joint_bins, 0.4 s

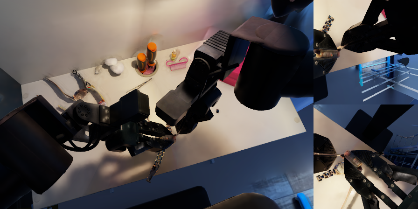R joints -76 -54 79 -133 -12 45 82, 298 -93 83, -24 22 -95, 84 54 -8, 2. L joints -43 41 -49 -137 31 65 -52, 280 -43 88, -19 -70 -69, -98 17 10, 15. Camera 163 13 698, 33 -9 -94, -27 -96 0

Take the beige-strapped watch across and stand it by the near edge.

114 145 137 129 135 152 145 0 144 137 138 134 131 98 124 0
